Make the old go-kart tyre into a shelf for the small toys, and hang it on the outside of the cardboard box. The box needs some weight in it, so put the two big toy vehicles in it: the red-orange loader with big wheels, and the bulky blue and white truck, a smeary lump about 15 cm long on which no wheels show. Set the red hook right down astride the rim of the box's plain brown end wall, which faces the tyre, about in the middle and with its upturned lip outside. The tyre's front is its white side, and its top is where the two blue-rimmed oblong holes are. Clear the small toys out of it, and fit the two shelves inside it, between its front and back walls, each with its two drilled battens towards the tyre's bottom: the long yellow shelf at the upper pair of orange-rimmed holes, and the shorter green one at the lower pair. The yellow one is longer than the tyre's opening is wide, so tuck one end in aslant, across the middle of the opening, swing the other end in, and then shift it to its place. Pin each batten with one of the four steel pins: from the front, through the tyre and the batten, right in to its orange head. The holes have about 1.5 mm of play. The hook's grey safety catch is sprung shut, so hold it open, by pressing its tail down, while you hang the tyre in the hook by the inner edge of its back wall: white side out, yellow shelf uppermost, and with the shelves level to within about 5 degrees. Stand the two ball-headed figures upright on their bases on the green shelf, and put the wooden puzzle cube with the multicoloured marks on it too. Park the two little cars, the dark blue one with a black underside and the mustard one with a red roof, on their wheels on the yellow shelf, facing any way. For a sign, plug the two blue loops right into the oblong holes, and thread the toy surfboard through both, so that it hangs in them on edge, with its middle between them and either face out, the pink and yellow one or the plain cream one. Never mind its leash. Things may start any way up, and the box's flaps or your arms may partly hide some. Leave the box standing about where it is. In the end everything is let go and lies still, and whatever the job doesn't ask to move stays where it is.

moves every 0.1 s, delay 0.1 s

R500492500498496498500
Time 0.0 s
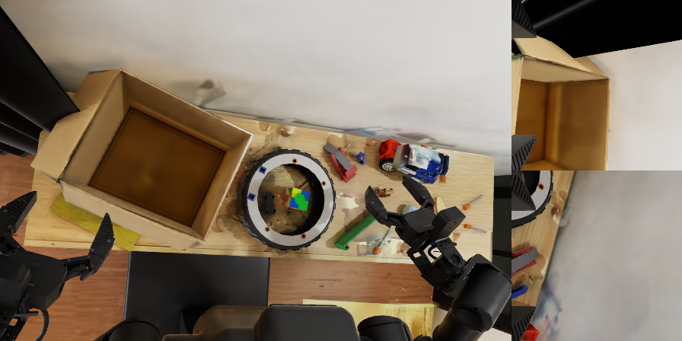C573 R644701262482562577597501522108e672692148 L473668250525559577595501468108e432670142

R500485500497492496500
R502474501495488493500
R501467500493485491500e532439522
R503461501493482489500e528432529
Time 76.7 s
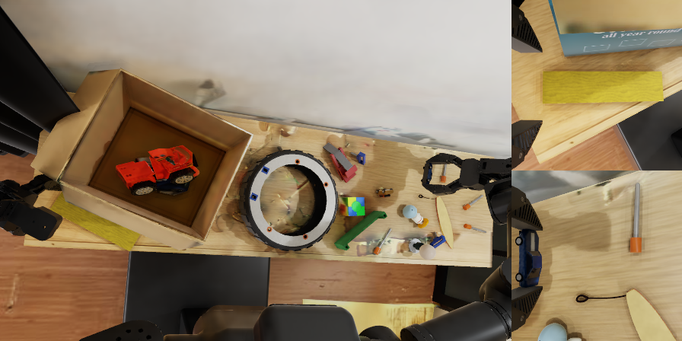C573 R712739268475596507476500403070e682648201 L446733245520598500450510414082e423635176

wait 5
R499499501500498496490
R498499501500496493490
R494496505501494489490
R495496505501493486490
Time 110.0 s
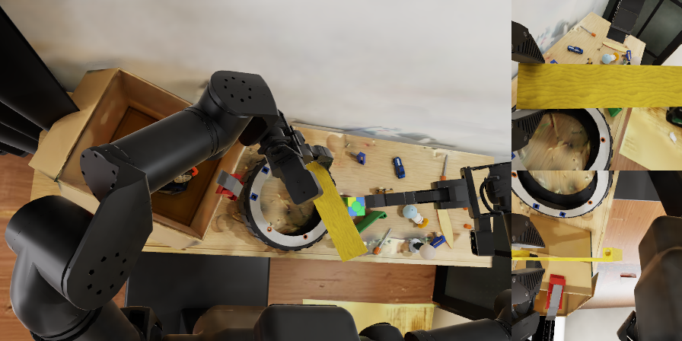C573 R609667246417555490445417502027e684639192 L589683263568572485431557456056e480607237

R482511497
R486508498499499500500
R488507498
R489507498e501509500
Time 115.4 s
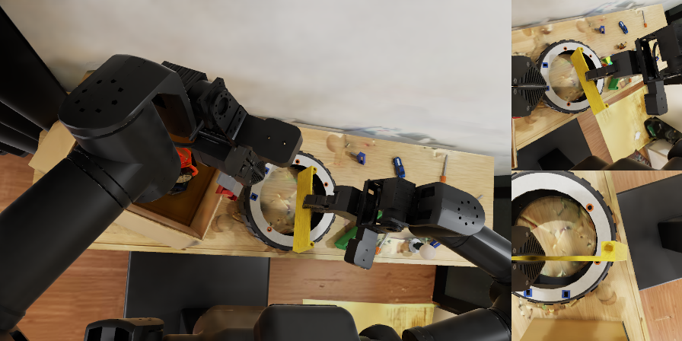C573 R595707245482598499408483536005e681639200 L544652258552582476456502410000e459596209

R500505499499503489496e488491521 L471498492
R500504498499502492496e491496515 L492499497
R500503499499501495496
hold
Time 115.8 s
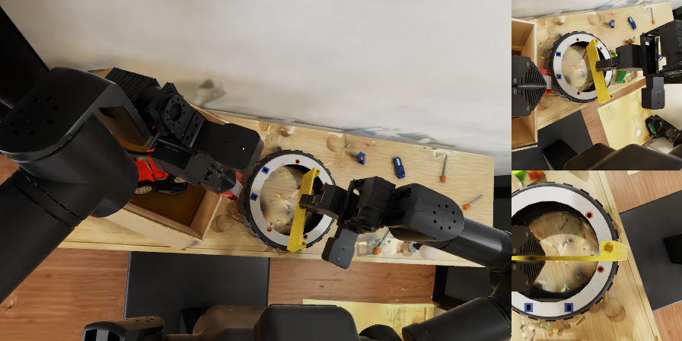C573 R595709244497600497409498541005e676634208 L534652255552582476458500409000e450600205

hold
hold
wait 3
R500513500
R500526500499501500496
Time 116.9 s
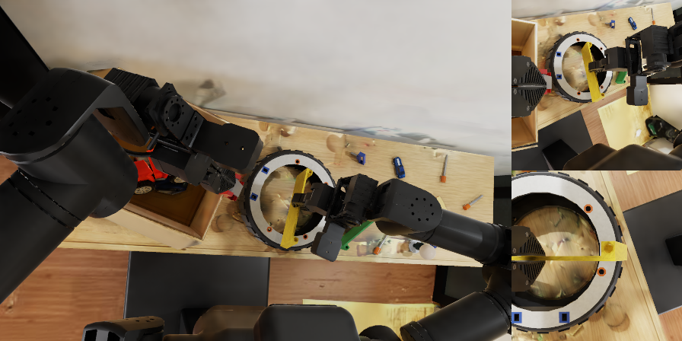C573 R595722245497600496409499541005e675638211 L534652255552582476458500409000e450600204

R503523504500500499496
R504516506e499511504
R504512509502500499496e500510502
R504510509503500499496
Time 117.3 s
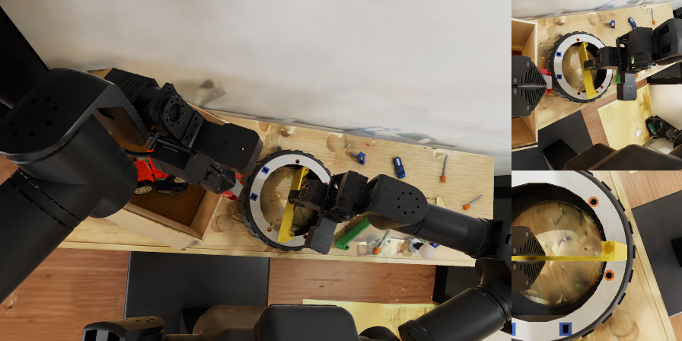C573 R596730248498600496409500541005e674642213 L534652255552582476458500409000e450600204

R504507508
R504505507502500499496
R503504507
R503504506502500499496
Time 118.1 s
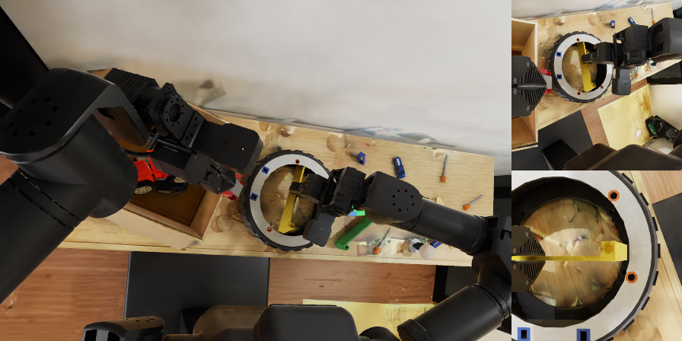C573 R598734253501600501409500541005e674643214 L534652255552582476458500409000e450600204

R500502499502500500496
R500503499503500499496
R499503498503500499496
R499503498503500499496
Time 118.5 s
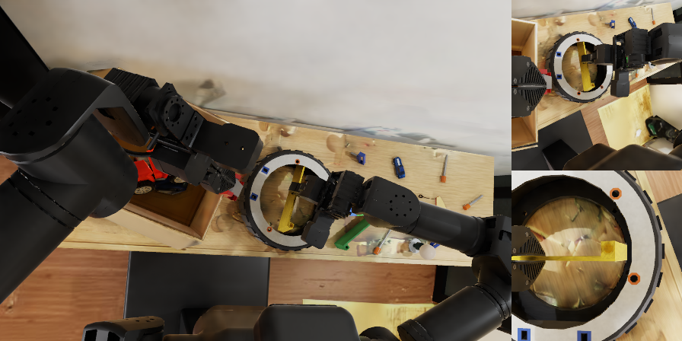C573 R599734254502600505409500541005e674643214 L534652255552582476458500409000e450600204

R499504497504500498496
R499504497504499498496
R499505496505499498496
R499506497506500497496
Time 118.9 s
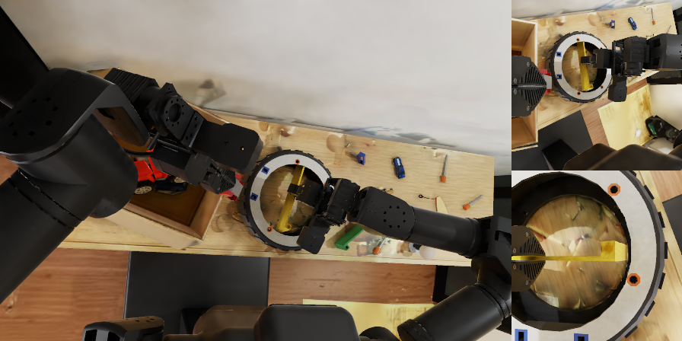C573 R598736253505599511409500541005e674644215 L534652255552582476458500409000e450600204

R498507496506499497496
R498508496506499497496
R499508495506500497496
R499507494505499497496
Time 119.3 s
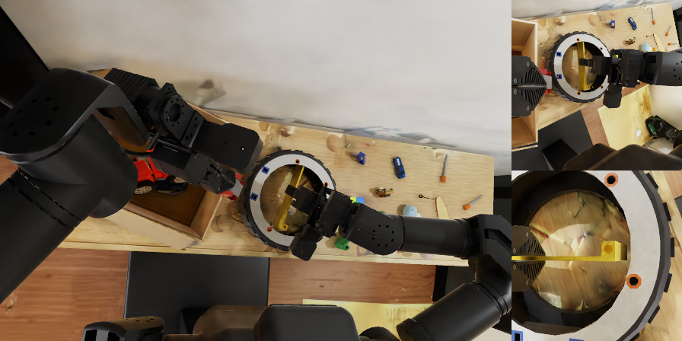C573 R598738253509597521409499542005e673645216 L534652255552582476458500409000e450600204

R499506495504499498496e498509504
R499506496504499498496e497509504
R499506495504500498496
R499506495504500498496
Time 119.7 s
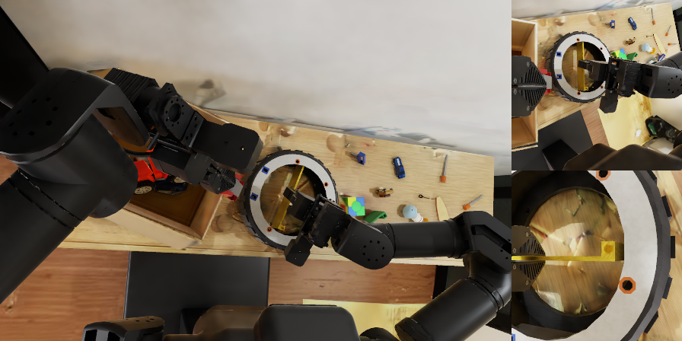C573 R598740253512595529409499541005e671648218 L534652255552582476458500409000e450600204

R499505496
R499503496
hold
hold
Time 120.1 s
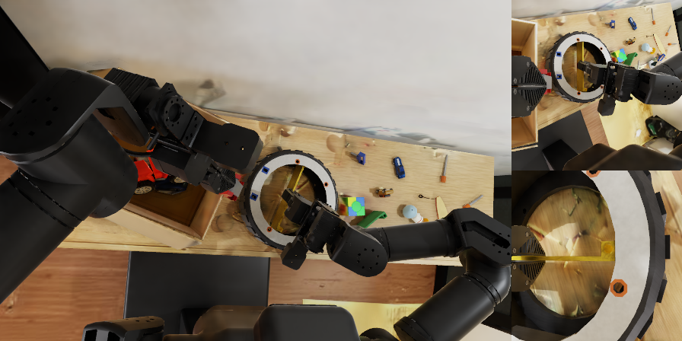C573 R598741252514594531409499541005e670649220 L534652255552582476458500409000e450600204

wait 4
R493500501
R487500501
R488500501
R491500501
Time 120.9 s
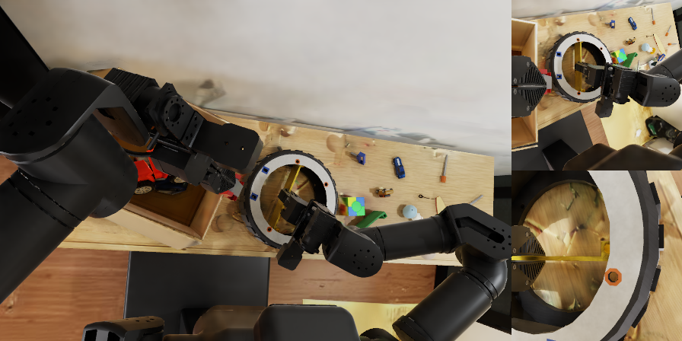C573 R595741252514594531409499541005e667649223 L534652255552582476458500409000e450600204

R491500502
R491500502
R493500501500499499496
R495500501
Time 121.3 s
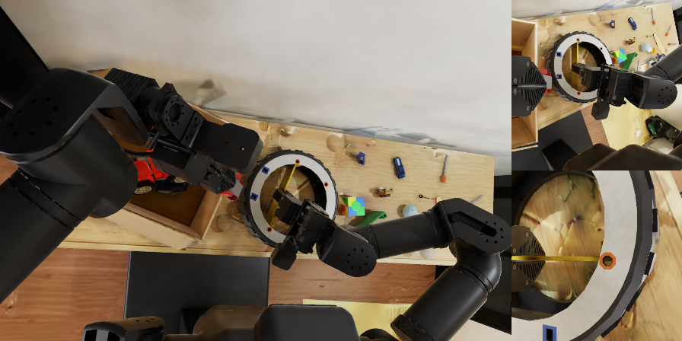C573 R591742252513594531409499541005e664650226 L534652255552582476458500409000e450600204

R497500501
R497500501
R496500501
R495501501
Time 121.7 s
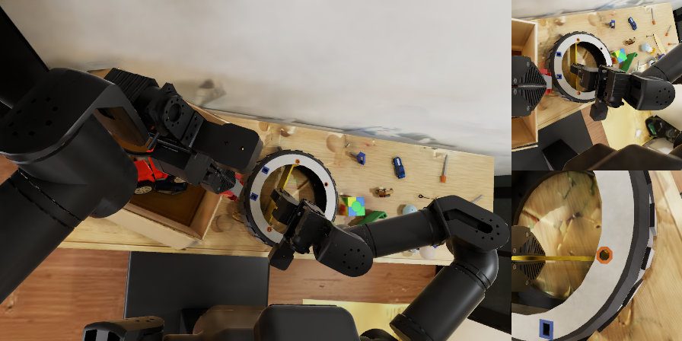C573 R590742252514594531408500540005e662650228 L534652255552582476458500409000e450600204

R496501501
hold
hold
hold
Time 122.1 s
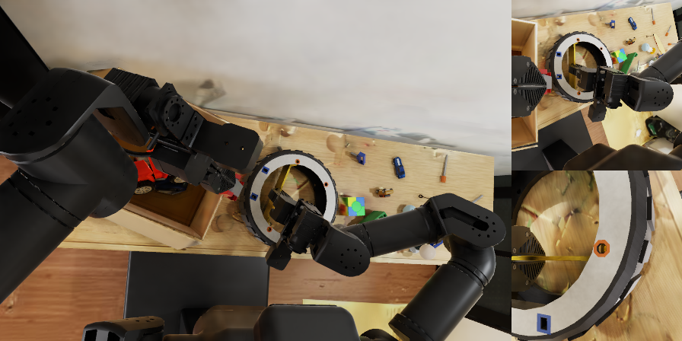C573 R588742252514594531408500540005e660650229 L534652255552582476458500409000e450600204

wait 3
R500500500500500500526
R500500500500500500526
R500500500500500500521
R500500500500500500508
hold
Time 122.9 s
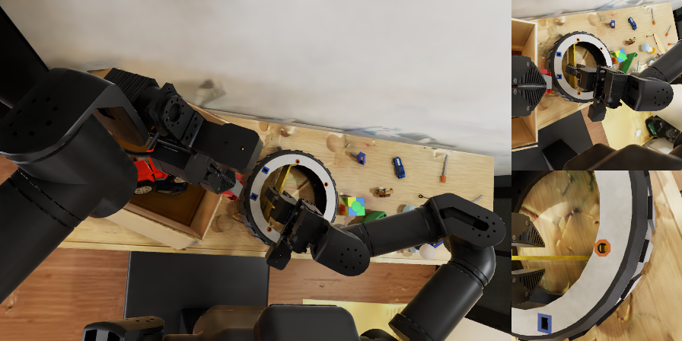C573 R588742252514594531408500540028e660650229 L534652255552582476458500409000e450600204

hold
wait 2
R500495499
R499490497
R498486497
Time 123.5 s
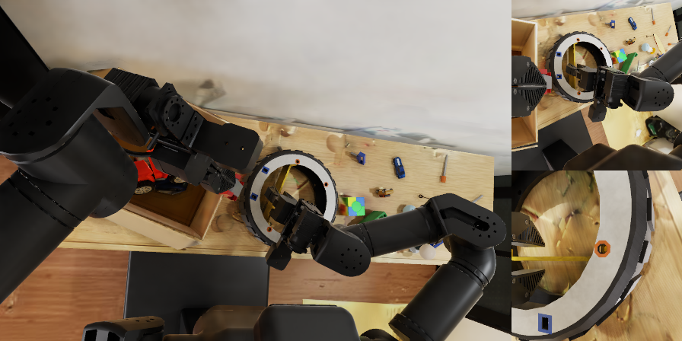C573 R588741252514594531409501540029e660650229 L534652255552582476458500409000e450600204

R498486497
R497482496
R497477494
R495464491
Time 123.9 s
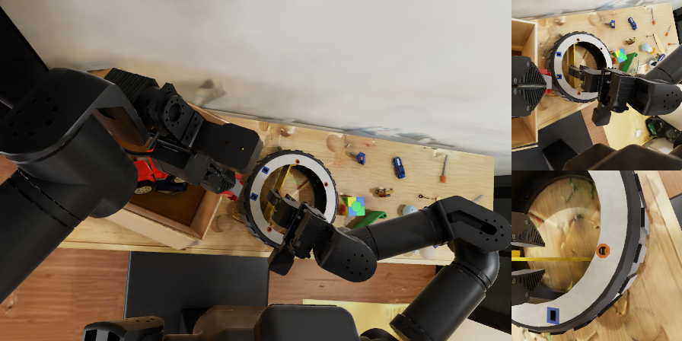C573 R588735250515594531409501541029e661647229 L534652255552582476458500409000e450600204

R493453489
R493468495
R496488501e499488499
Re499492499
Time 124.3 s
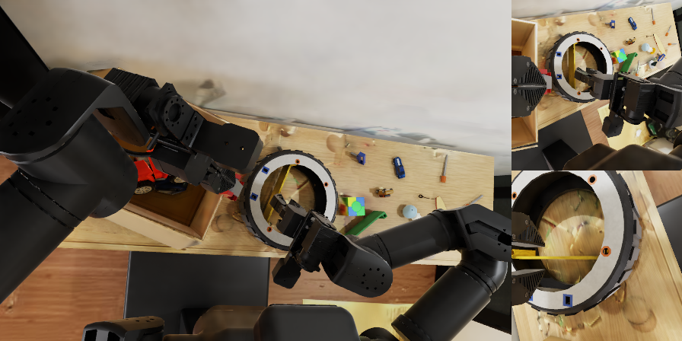C573 R586722247514594531408500540029e661642228 L534652255552582476458500409000e450600204

hold
hold
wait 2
R508500497499502501500
R516500495498504502500
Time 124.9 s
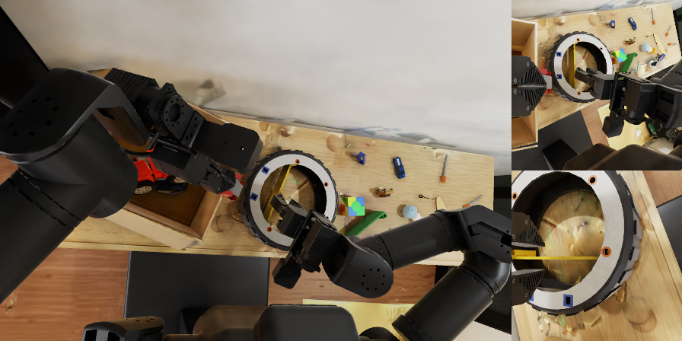C573 R586722246514594531409500541029e662641227 L534652255552582476458500409000e450600204

R526501493497507503500
R532501491496509504500
R544501487495512505500e544507440
R553500486494514505500e546514420
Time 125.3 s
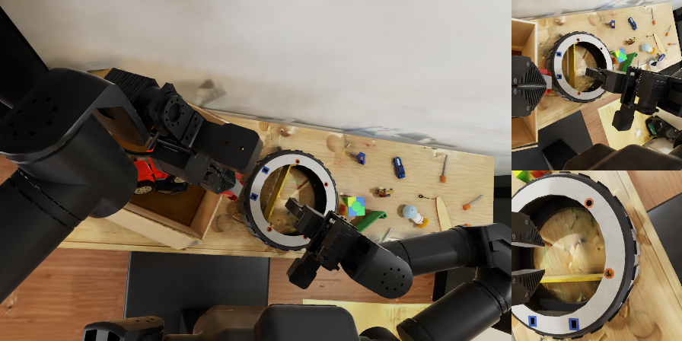C573 R595722243513596526412499548029e672642217 L534652255552582476458500409000e450600204

R558499485494514505500
R560500485494514505500
R561501484495513505500
R563501484496513505500
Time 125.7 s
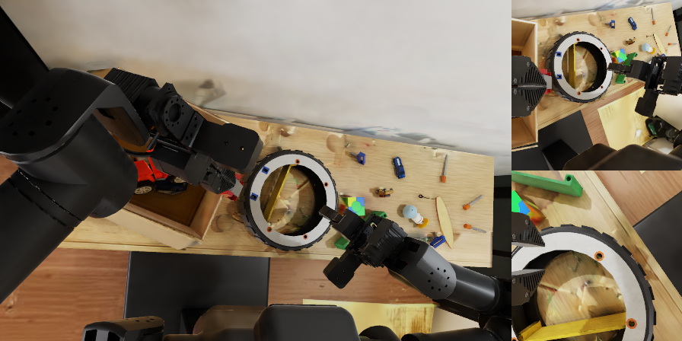C573 R621722236509599514423499563029e687653178 L534652255552582476458500409000e450600204

R564500484496513505500
R564500485496513505500e487502440
R554501488496513504500e491487461
R546503487494512503500
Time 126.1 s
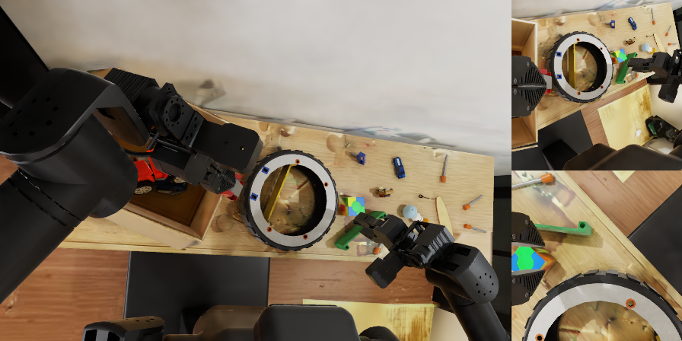C573 R645723229503600507434497575029e684661149 L534652255552582476458500409000e450600204

R531504491495508503500
R523503494497506501500
R512501496499504501500e499486496
R507500498e500484497
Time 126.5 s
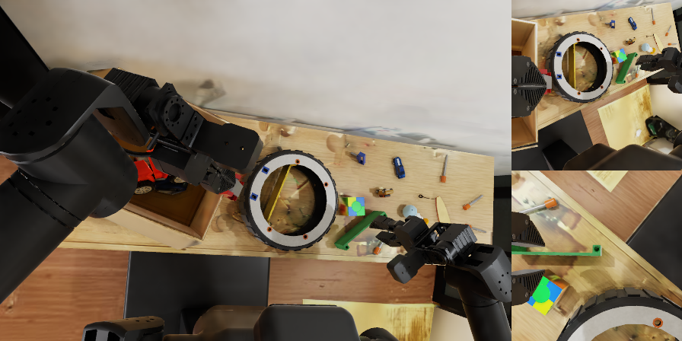C573 R656724226500600501442499582029e683658144 L534652255552582476458500409000e450600204

R506501497
R503501498
hold
hold
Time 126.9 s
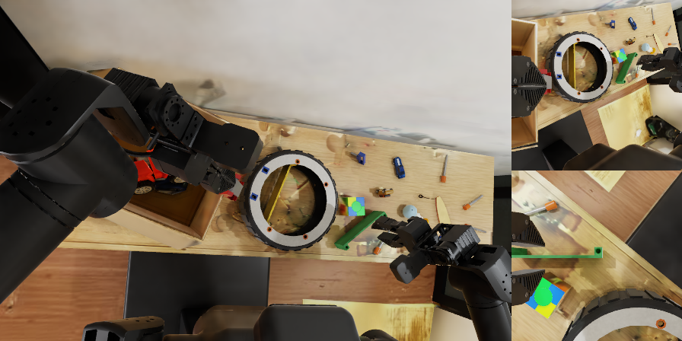C573 R657724226500600501443499582029e683655143 L534652255552582476458500409000e450600204

hold
R501515500
R502529500
R501523497
R500520496e503491506
R500521499e503490507
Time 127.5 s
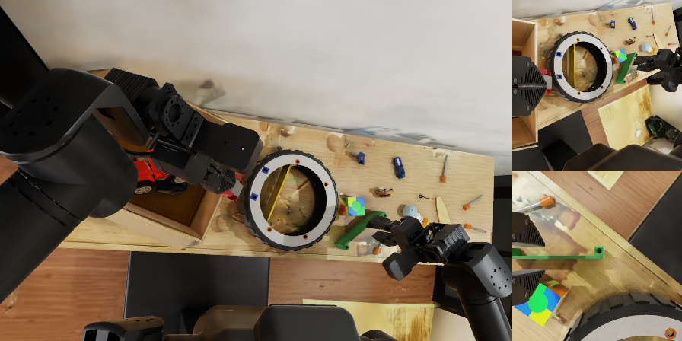C573 R658731226500600501444499583029e683655143 L534652255552582476458500409000e450600204

R502521496
R501515497
R501512498
R501511500
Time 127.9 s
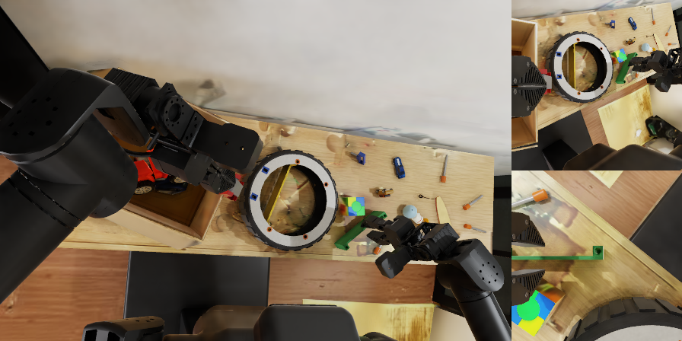C573 R658739226500600501443499582029e684652145 L534652255552582476458500409000e450600204

R501510499
R500508499
R500506499
R500506500
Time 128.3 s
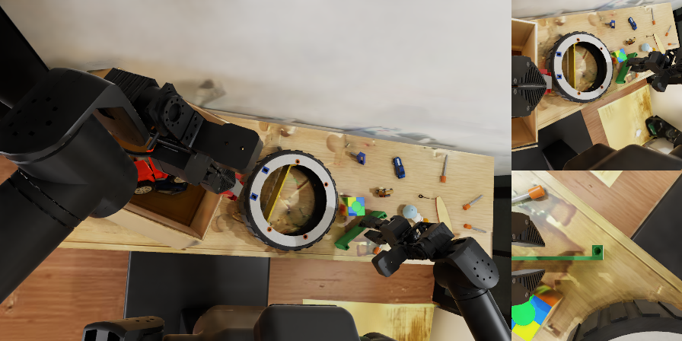C573 R658742226500600501443499582029e684652146 L534652255552582476458500409000e450600204

R501506500
R501506499
R501506499
R500504499
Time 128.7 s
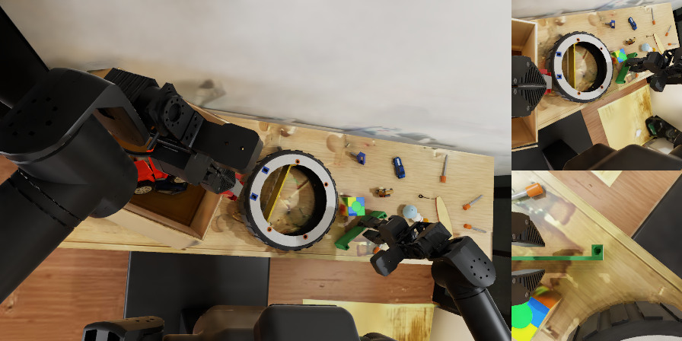C573 R658744226500600501443499582029e684652147 L534652255552582476458500409000e450600204

R500502500499500500471
R500501500499500500471
R501501499499500499481
hold
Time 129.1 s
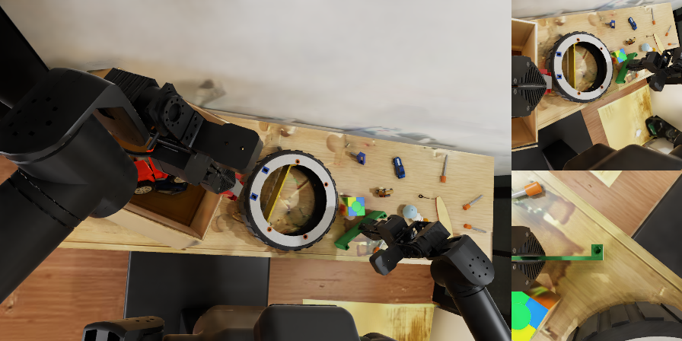C573 R658745226500600500444500583005e684652147 L534652255552582476458500409000e450600204

hold
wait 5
R500486499
R500471499
R500462504
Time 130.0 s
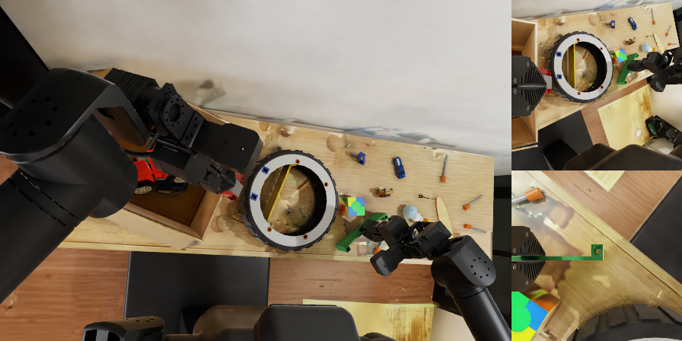C573 R658743224501600498443502582005e684652147 L534652255552582476458500409000e450600204

R501461504
R501476504e498492496
R500492504e500492499
hold
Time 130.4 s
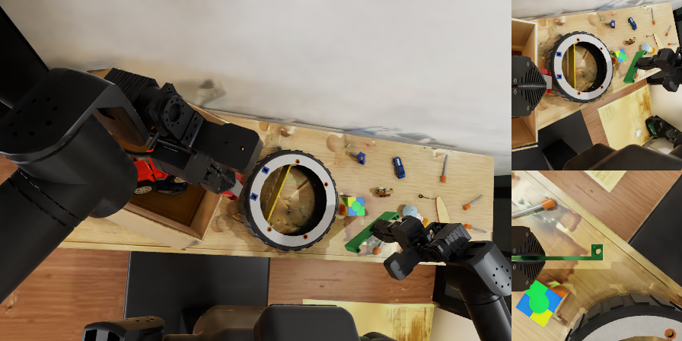C573 R658730225501600500444501583005e683651144 L534652255552582476458500409000e450600204

hold
hold
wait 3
R492483503500498501496
R484466506500496501496
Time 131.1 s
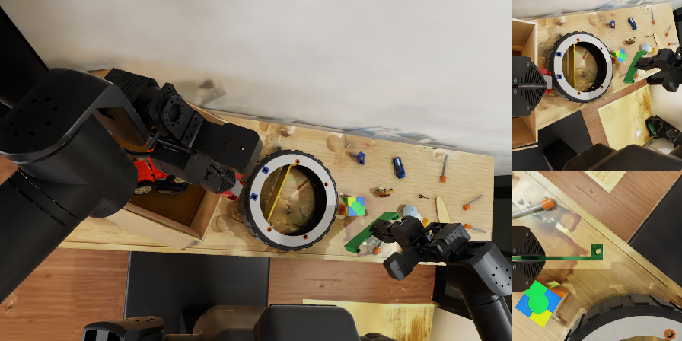C573 R658730225501600500443501582005e683650144 L534652255552582476458500409000e450600204

R479459511502493499496
R476459512502493499496e505490518
R466464516501490500496e508488530
R459469517500488499496
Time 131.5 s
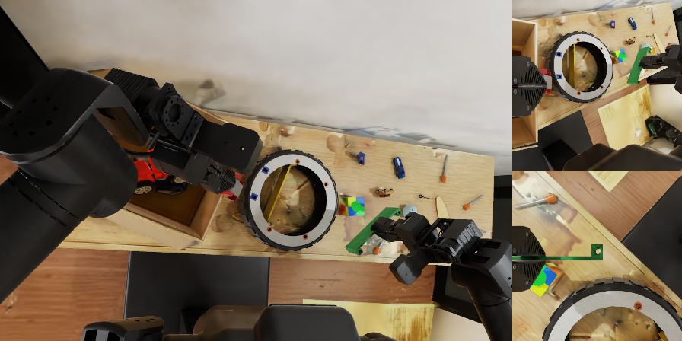C573 R647713229499600500436500577005e685649152 L534652255552582476458500409000e450600204

R450483519501486499496
R445493521501484500496
R443499521500483500496
R443501521500484500497
